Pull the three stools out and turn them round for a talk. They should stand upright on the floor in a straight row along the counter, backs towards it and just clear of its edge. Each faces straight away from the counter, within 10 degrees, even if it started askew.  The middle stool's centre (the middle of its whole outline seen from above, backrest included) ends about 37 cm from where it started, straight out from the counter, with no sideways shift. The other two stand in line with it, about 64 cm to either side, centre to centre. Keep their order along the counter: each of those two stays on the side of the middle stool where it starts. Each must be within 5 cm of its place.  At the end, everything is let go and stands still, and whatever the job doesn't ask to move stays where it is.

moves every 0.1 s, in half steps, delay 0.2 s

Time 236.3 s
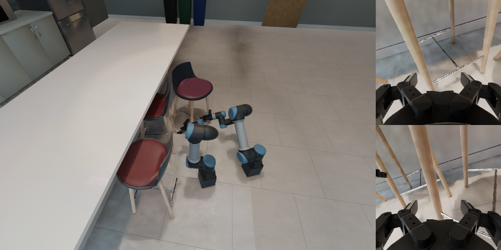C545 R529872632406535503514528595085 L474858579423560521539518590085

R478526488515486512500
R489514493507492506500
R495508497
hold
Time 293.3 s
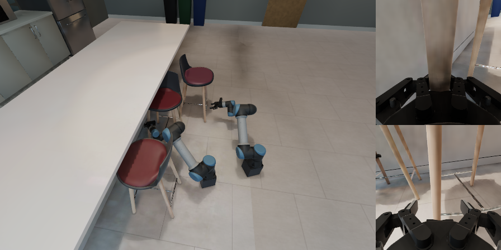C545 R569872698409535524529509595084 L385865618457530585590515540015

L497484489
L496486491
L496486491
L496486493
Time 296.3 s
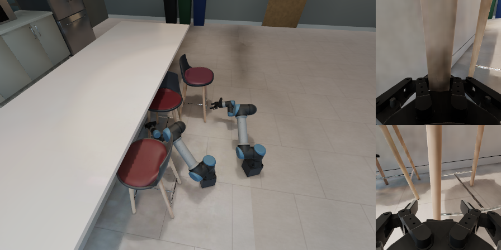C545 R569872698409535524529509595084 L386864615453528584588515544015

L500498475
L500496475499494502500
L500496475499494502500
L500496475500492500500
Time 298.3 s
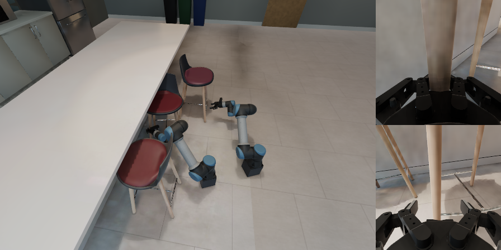C545 R569872698409535524529509595084 L391864596439529574579515559015

L507492475502494501500
L507492475501492502500
L507492475502494501500
L507492475500494500500
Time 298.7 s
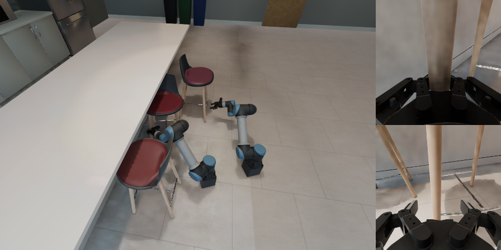C545 R569872698409535524529509595084 L393864592437529572577515562015

L509492475500494500500
L507490473499494502500
L509490473501494502500
L509490473502494501500
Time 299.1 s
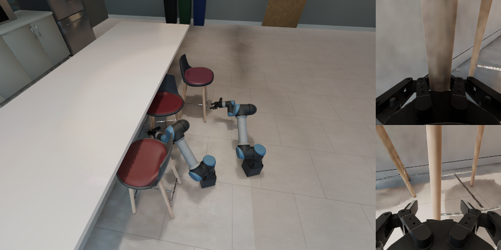C545 R569872698409535524529509595084 L395864588434530569575515565015

L509492473502494501500
L509492475500494500500
L510492476
L511492474501494502500
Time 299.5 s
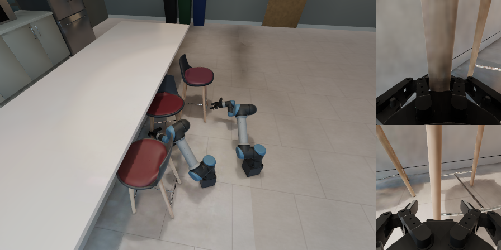C545 R569872698409535524529509595084 L397864583432529567573515567015

L513492474501494502500
L500500500500500500500
L500500500
L505498495
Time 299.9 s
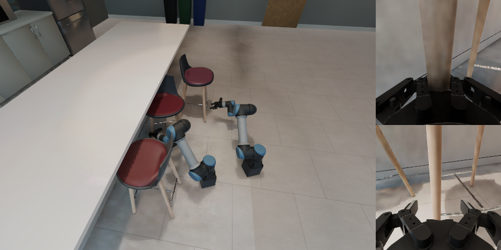C545 R569872698409535524529509595084 L398865582431530566572515568015

L491494510
L489498511
L488498513
L494500507
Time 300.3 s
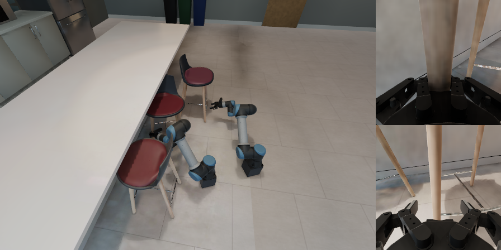C545 R569872698409535524529509595084 L398865582432530566572515567015

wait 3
L500500500
L502500499501500502500
L503498495
L506496493
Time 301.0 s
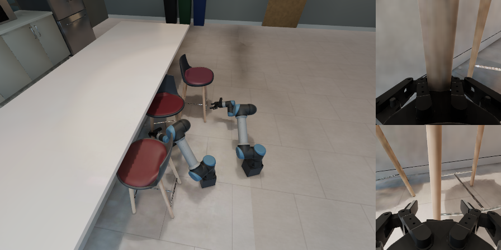C545 R569872698409535524529509595084 L397864583431530566572515568015

L507498489501498498500
L507496487
L508494486500496500500
L510492484
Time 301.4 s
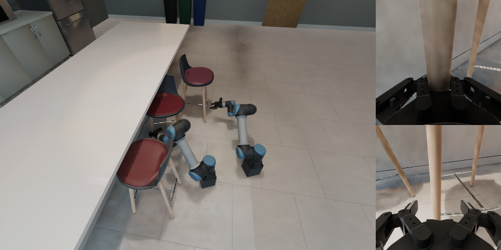C545 R569872698409535524529509595084 L398864582431529566572515568015

L513492481500496500500
L514490479
L516490477500496500500
L516490477
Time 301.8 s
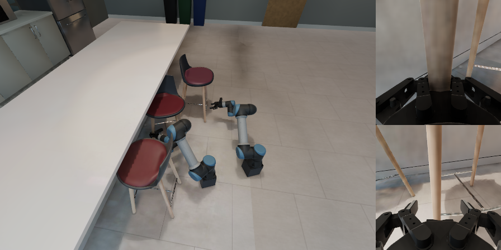C545 R569872698409535524529509595084 L400864579430530565571515569015

L516490477499496502500
L514490477500496500500
L514492477
L517492475502496501500
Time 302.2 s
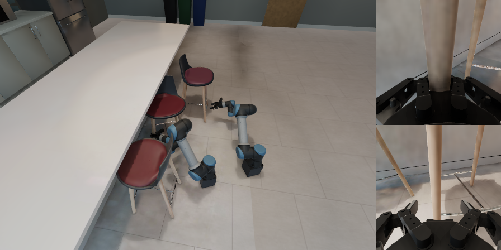C545 R569872698409535524529509595084 L404863575429531563569515571015

L519492476
L519492476
L518490478500496500500
L518490478
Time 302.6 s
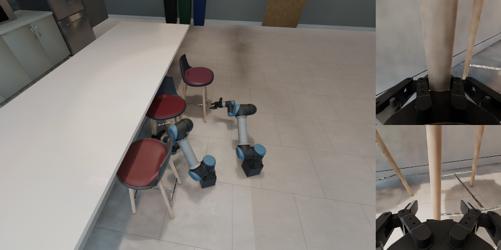C545 R569872698409535524529509595084 L407863571428531562568515572015

L518490478
L518492478
L520492478
L520490478500498500500
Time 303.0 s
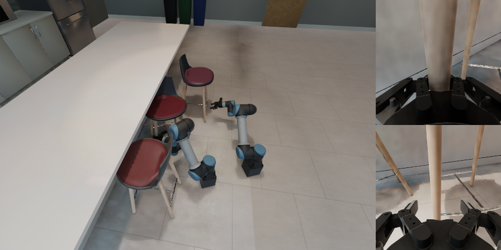C545 R569872698409535524529509595084 L411863567427531561567515573015

L522490479
L522490479
L514492487
L511492489
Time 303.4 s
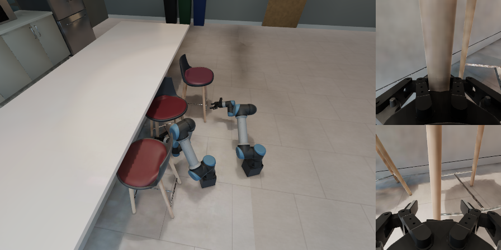C545 R569872698409535524529509595084 L415862563427532560566515573015

L513492489
L516492488502500499500
L513492489
L511494490
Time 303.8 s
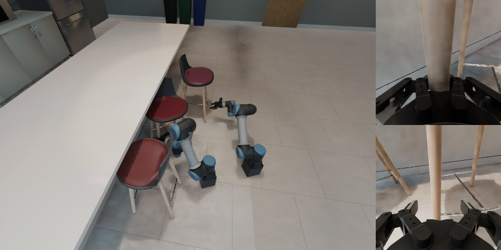C545 R569872698409535524529509595084 L417862561427532560566515573015

L511494489
L511494490
L510494492
L510492494500502500500
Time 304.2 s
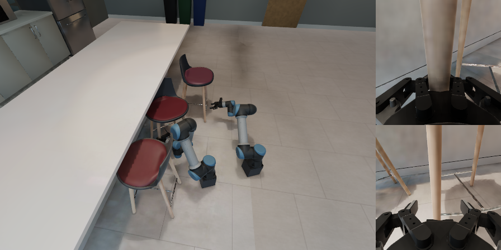C545 R569872698409535524529509595084 L420862559427532560567514573015

L508492494
L508494494
L506494493
L506494493
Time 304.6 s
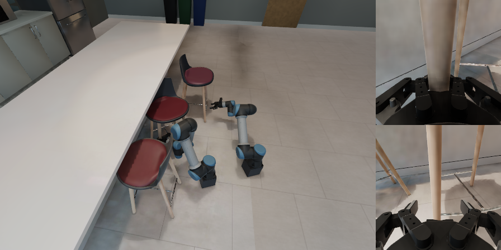C545 R569872698409535524529509595084 L421861558428533561567514573015

L505492497
L505492497
L505494497
L505494497
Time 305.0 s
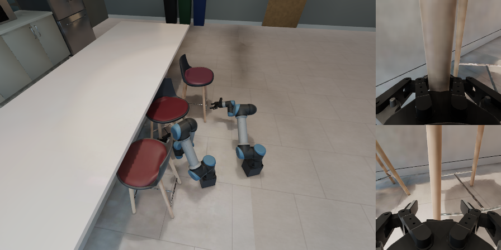C545 R569872698409535524529509595084 L422861557428533561567514573015

L503494497
L505492497
L505492497
L505494497500502500500
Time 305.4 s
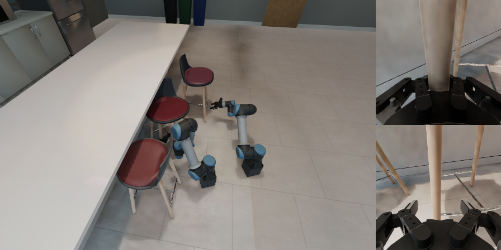C545 R569872698409535524529509595084 L423861556428533561567514573015

L502494499
L503494497
L503494497
L503496497
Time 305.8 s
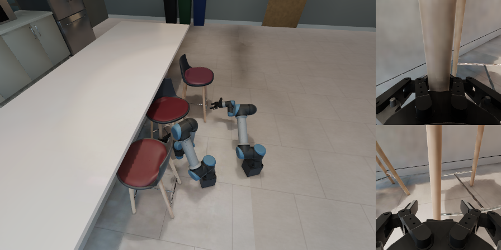C545 R569872698409535524529509595084 L424861556428533561568514572015

L503494497
L503494497
L502494499
L500496500
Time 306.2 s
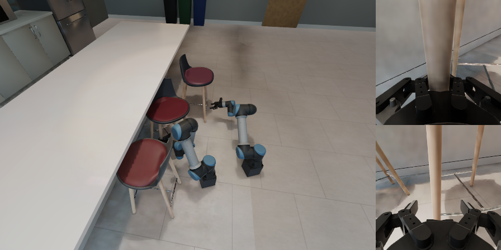C545 R569872698409535524529509595084 L425861555428533561568514572015

L500494500
L500494500
L500500500
hold
L498500501
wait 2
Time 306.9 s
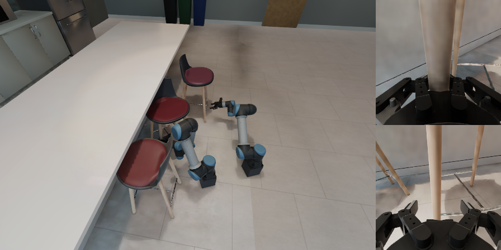C545 R569872698409535524529509595084 L425861555428533561568514572015

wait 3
L500500500498500499540
L500500500498500499540
L500500500500500500539
L500500500500500500527
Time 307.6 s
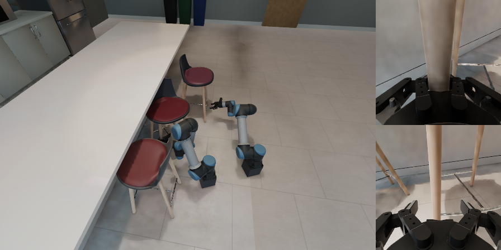C545 R569872698409535524529509595084 L425861555428533561568514572022

L500500500500500500515
hold
hold
hold
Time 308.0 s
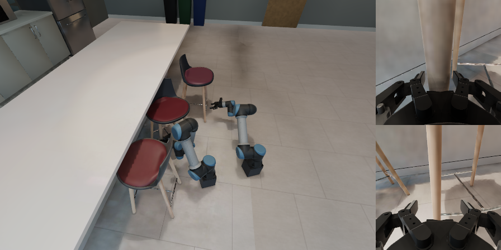C545 R569872698409535524529509595084 L425861555428533561568514572055

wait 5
R490500485499504496500 L513492489500500500530
R480502468498508491500 L528486479500500500530
R462498438498516485500 L550470459500500500529
R453496419496522482500 L559462449499500502517
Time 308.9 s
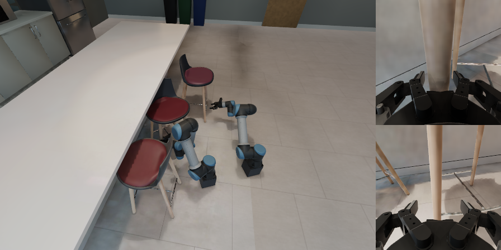C545 R568872696411537526531509595084 L427860553428534561568514572068

R439490393497526481500 L558442445500500508506
R435488377499528481500 L547430446498500514500
R432484366500528485500 L528400447495498526500
R432484364501526488500 L516380448491498533500
